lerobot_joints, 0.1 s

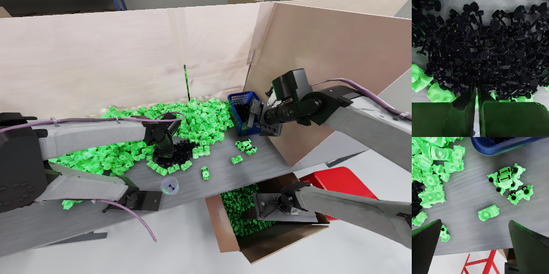R joints 22 65 61 -49 -1 33, 250 -184 199, 55 24 -80, -8 -94 -34, 87. L joints -32 80 43 -43 -16 -51, 204 202 48, 30 13 -94, 34 -94 -2, 2. Camera -75 -1 569, 61 3 -79, 3 -100 -2
{"right_j1.pos": 22.2, "right_j2.pos": 64.9, "right_j3.pos": 60.5, "right_j4.pos": -48.8, "right_j5.pos": -0.7, "right_j6.pos": 33.2, "right_grip.pos": 100, "left_j1.pos": -32.4, "left_j2.pos": 79.7, "left_j3.pos": 43.2, "left_j4.pos": -42.5, "left_j5.pos": -15.7, "left_j6.pos": -50.9, "left_grip.pos": 3}

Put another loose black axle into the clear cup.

{"right_j1.pos": 22.2, "right_j2.pos": 64.9, "right_j3.pos": 60.5, "right_j4.pos": -48.8, "right_j5.pos": -0.7, "right_j6.pos": 33.2, "right_grip.pos": 100, "left_j1.pos": -32.6, "left_j2.pos": 79.3, "left_j3.pos": 43.6, "left_j4.pos": -42.2, "left_j5.pos": -15.9, "left_j6.pos": -51.0, "left_grip.pos": 0}
